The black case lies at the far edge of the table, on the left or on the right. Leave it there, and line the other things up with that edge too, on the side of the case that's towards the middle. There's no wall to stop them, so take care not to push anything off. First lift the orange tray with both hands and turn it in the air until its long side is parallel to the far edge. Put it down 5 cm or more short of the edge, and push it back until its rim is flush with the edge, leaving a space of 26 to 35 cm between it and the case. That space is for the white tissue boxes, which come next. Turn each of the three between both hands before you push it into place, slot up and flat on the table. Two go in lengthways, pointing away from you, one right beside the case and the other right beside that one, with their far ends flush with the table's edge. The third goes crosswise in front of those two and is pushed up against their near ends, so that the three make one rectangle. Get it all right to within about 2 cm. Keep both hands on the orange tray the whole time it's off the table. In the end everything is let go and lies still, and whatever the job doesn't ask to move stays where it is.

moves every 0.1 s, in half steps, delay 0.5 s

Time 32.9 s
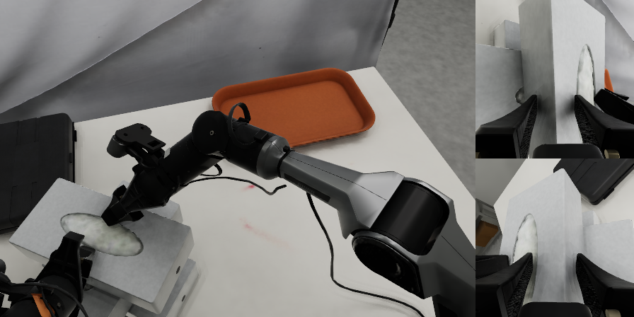C554 R450635323425564481530558576049 L441635302500570572532432566043

R494472500502500508500 L505468511512502499500
R495482497 L505476511510502500500
R497488497 L504484509508502500500
R497494495 L504488507
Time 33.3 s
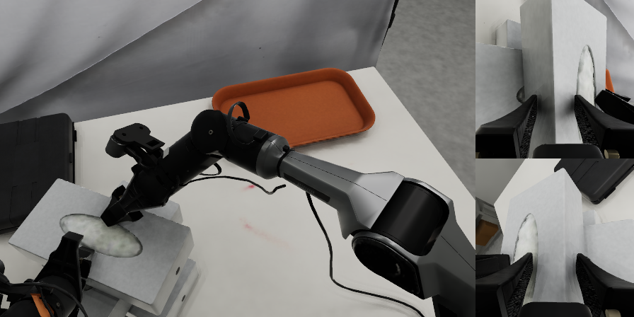C554 R449634323425563482530557577049 L441635302500570572530432567043

R497498495 L504490507
R499500494 L503492505
R499502494 L503492505
R499502494 L503492505
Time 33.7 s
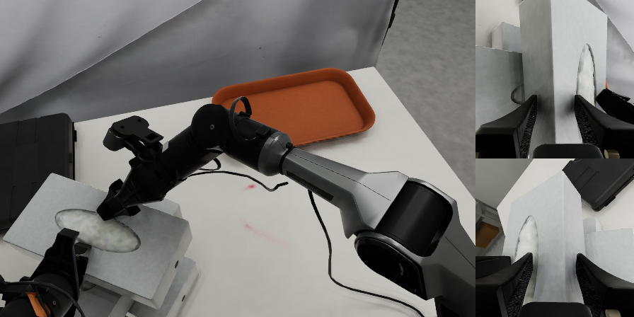C554 R449631324423562483529557577049 L441632302500568574530430565043

R499502494 L503494505
R498502492 L503494505
R498502492 L503494505
R498504492 L503494505
R498504492 L503494503
R498504492 L503494503
R498504492 L503494503
R498504492 L503494503
R498504492 L503494505
R498504492 L503494505
R498484492 L503474503
R500464492 L503454503502498501500
R514446499497500497500 L512436514503500503500
R530440505497504495500 L520428522503504503500
R550454518494510493500 L533440539503510505500
R561470530494516491500 L543456555501516506500
